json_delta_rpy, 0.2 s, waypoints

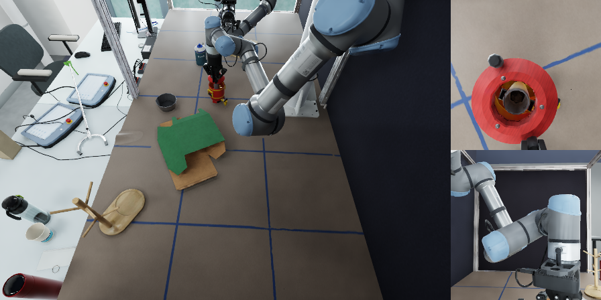R 416 -148 361, 0 100 3, 100 0 0, 50. L 476 64 193, -1 -1 -100, -92 39 0, 14. Camera 397 1103 1008, 1 -57 -82, -100 -3 1

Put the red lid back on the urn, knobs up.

{"right": {"position": {"x": 0.1, "y": 0.1, "z": 0.0}}, "left": {"position": {"x": 0.1, "y": 1.0, "z": -26.9}, "rotation": {"roll": 0.1, "pitch": 0.0, "yaw": 0.1}, "grip": 0.00}}
